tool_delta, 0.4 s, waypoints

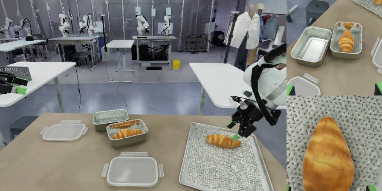R 400 483 628, -47 88 9, 19 0 98, 83. L -409 220 550, 78 46 43, 49 0 -87, 83. Camera 544, 0 42 91, 100 1 0

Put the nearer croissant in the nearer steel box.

R500501549500501500501 L500500500500500500500
